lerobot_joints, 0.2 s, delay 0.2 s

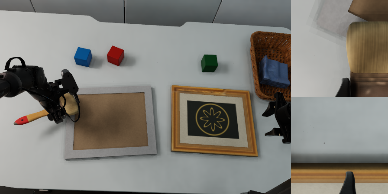R joints -38 108 -63 10 53 51, 274 -462 66, 0 16 -99, -100 5 1, 63. L joints -7 109 -57 -7 39 59, 322 249 58, 3 -5 -100, -88 -48 0, 74. Camera 3 1 852, 42 -5 -91, 0 -100 6
{"right_j1.pos": -37.6, "right_j2.pos": 107.8, "right_j3.pos": -62.7, "right_j4.pos": 9.8, "right_j5.pos": 52.7, "right_j6.pos": 51.4, "right_grip.pos": 63, "left_j1.pos": -7.1, "left_j2.pos": 109.1, "left_j3.pos": -56.7, "left_j4.pos": -6.9, "left_j5.pos": 39.4, "left_j6.pos": 58.6, "left_grip.pos": 74}

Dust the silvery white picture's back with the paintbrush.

{"right_j1.pos": -37.6, "right_j2.pos": 107.8, "right_j3.pos": -62.7, "right_j4.pos": 9.8, "right_j5.pos": 52.7, "right_j6.pos": 51.4, "right_grip.pos": 63, "left_j1.pos": -12.1, "left_j2.pos": 98.9, "left_j3.pos": -48.2, "left_j4.pos": -1.1, "left_j5.pos": 43.4, "left_j6.pos": 48.4, "left_grip.pos": 33}
